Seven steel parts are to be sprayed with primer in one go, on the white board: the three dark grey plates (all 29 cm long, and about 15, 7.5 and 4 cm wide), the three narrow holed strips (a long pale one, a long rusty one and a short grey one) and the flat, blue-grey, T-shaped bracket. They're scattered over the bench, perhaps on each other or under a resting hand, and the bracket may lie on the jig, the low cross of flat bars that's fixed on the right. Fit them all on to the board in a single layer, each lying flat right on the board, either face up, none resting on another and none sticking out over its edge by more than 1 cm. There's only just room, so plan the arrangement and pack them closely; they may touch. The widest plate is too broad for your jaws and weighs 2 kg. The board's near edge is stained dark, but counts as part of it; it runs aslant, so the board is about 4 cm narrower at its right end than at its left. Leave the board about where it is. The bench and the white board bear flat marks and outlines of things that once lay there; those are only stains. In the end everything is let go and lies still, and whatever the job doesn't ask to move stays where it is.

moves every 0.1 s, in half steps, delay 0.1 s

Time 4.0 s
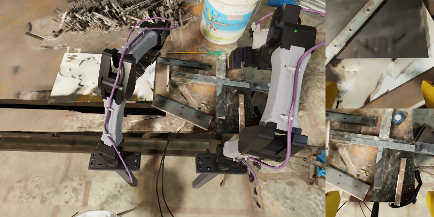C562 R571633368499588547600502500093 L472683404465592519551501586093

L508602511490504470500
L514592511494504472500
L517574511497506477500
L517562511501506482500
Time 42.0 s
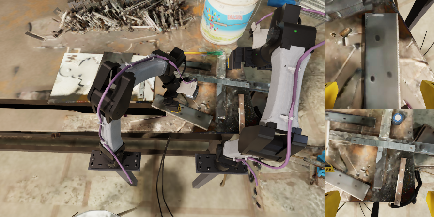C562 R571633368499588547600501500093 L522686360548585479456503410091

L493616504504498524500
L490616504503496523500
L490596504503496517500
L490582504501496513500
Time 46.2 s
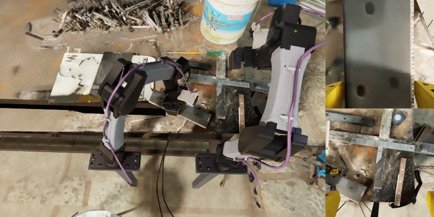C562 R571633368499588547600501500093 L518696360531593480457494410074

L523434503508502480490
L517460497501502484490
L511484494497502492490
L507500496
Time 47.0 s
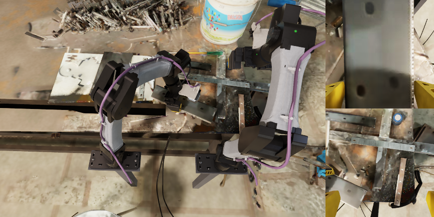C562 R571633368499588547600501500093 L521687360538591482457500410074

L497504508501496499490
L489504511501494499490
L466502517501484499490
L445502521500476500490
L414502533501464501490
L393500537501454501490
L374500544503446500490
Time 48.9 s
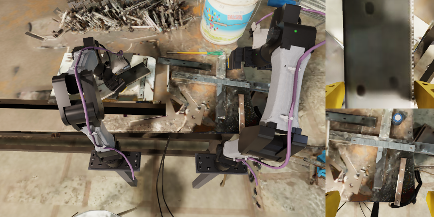C562 R571633368499588547600501500093 L444681387536589528563499422074

L342518568499432507490
L340518567499432507490
L336514568500432508490
L333512568500430508490
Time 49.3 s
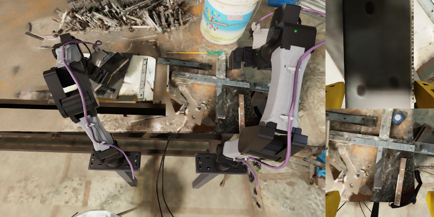C562 R571633368499588547600501500093 L423682396527589536584496446074

L329512567500428511490
L337512561500432511490
L344512557500436511490
L366512547500444511490
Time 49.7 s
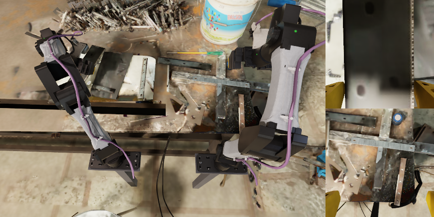C562 R571633368499588547600501500093 L402681404515590542597496474074

L381512540500452511490
L408514527497462511490
L424514520497470511490
L442514510497478511490
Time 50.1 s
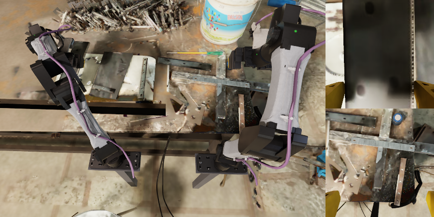C562 R571633368499588547600501500093 L391681410508589544599496491074

L453516504496482510490
L456516501497486511490
L456514504497488514490
L455514506497488514490
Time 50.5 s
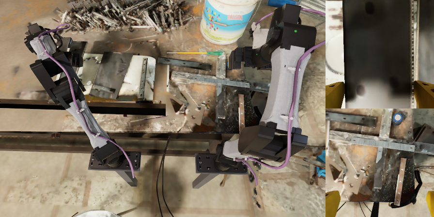C562 R571633368499588547600501500093 L391681409508590543600494493074

L455514506497488514490
L458512506499490513490
L466508506500492511490
L476500507503496511490
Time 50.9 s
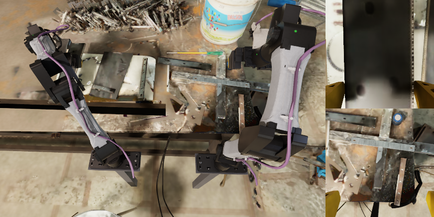C562 R571633368499588547600501500093 L387684408504591540600497498074

L486492511506498508490
L494490511506500506490
L500492508
L503494503
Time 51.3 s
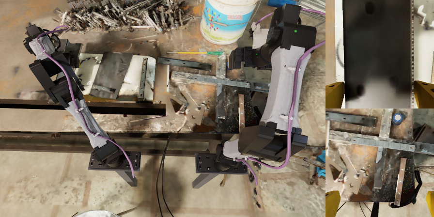C562 R571633368499588547600501500093 L385683410500591542600500499074

L504496501
L503496500
L494500500
L487504499
L472516500
L456526501500504500490
L439544501
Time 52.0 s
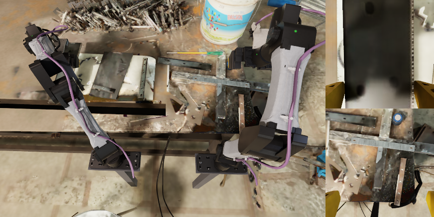C562 R571633368499588547600501500093 L382684410499590543600501500074

L434556499499506499490
L449566497499508496490
L467568499500510494490
L490562504501510496490
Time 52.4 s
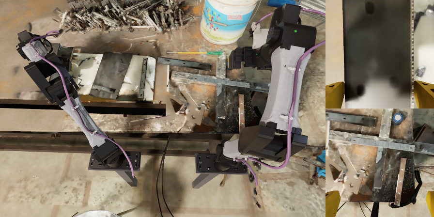C562 R571633368499588547600501500093 L371693409498591541600502502074

L503556508504510496490
L513550507503510494490
L517554500501510493490
L525562489496510487490
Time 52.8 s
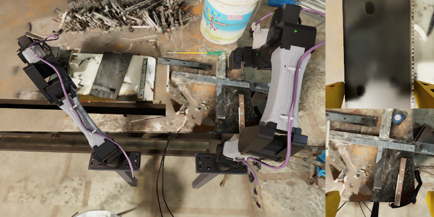C562 R571633368499588547600501500093 L368696410495590543600504502074

L531568483491508486490
L533562482490508484490
L533554482491508486490
L528544483493508487490
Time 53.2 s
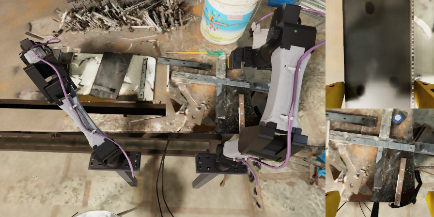C562 R571633368499588547600501500093 L369701410497591541600503501074

L528538486494508489490
L527536487494508489490
L527536487494508489490
L525536486494508489490
L525536486494508489490
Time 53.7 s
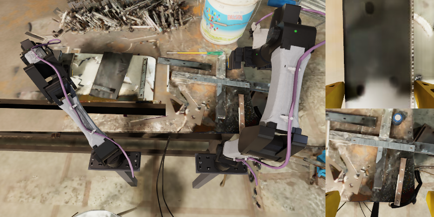C562 R571633368499588547600501500093 L369701409497591541600502501074

L525534486494506489490
L521526490496504490490
L516518490496502493490
L511516489494502494490
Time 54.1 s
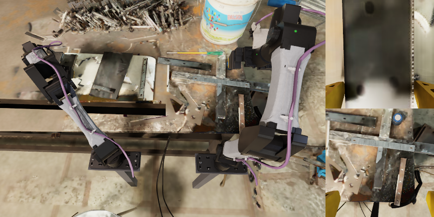C562 R571633368499588547600501500093 L371703409500591541600500499074

L511516489494502494490
L511516489494502494519
L511516489494502494519
L511516489494502494518
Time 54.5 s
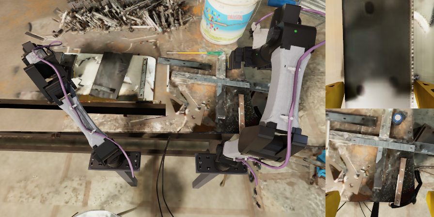C562 R571633368499588547600501500093 L371703410502591542600499497091

L507518484492498497500
L504518484490496499500
L503516483490496499500
R504510499 L500504486492496500500
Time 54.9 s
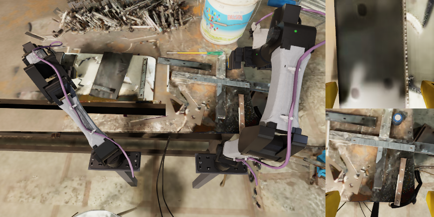C562 R571633368499588547600501500093 L372703410504590542600498496092

R508518497 L499494487492496500500
R516544493503504500495 L499468487492496500500
R525556491507506499495 L496442490494496500500
R535578490513506496491 L494412494496496501500
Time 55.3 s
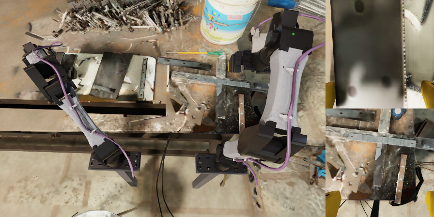C562 R573641366499590543600502497089 L373703409505591541600496496092

R544590496518506496493 L493392496
R552612499521508496489 L497394494
R558620504523508494492 L499402490
R559614511525506491490 L503420486
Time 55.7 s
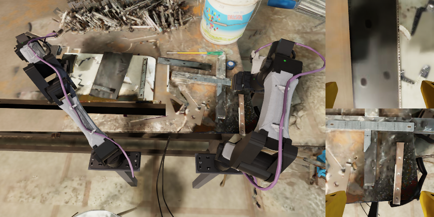C562 R580662359503591542599503488075 L372691410505591541600497496092

R558604515527504490494 L503430486
R552578521528502489493 L503438489
R545560523528500489500 L500438492
R535532527525496489500 L497446494500496506500
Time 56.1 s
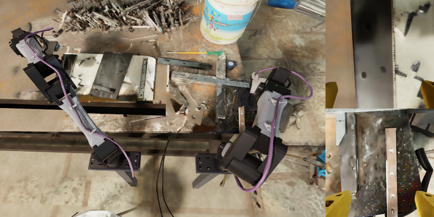C562 R588681356506589545598502482066 L372686409506592540600496496092

R527518527523496491500 L496456493500496506500
R517502525518494493500 L497468492
R509498520513494496500 L496468493499496504500
R503498514510494499500 L494468494500496506500
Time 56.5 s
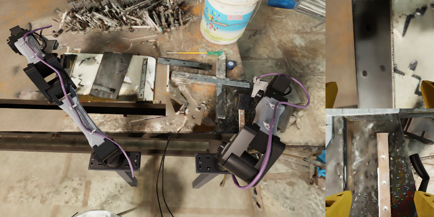C562 R591684358510586551598499482066 L372685409506592540600495496092

R500500511508496500500 L494466494500496506500
R500502508506496500500 L493470496500496506500
R499502507506496500500 L494472497501498504500
R499500504 L496478499
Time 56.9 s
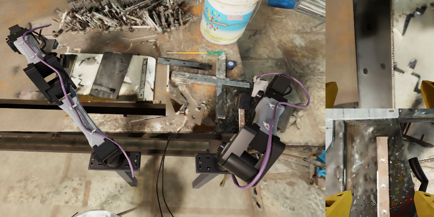C562 R591683359510585552599499483066 L372683409504592539600497497092

L499484499
L500488500
L500490500
L499492501
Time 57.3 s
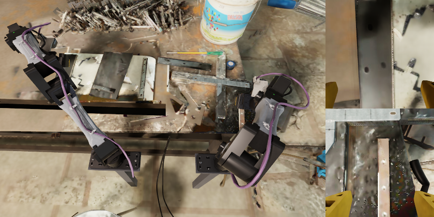C562 R591684360509584554599500484066 L372681408504592539600497497092

L500496503
hold
hold
hold
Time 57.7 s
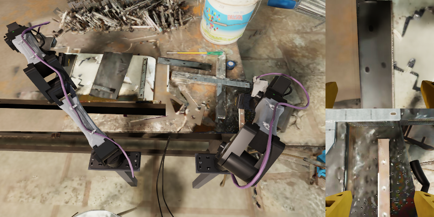C562 R591684360509584554599500484066 L372680408503592539600497497092

R500508500497500500500
R501516499496500501500
R503538497490502501500
R504558496486502503500
R506578494480502503500
R508584494480502500500
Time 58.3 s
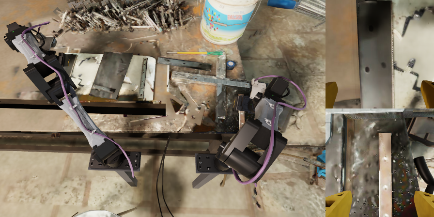C562 R590691359505587549599503484066 L372680408503592539600497497092

R511574497483502497500
R514564500487502493500
R513548501492500492500
R510540501494500492500
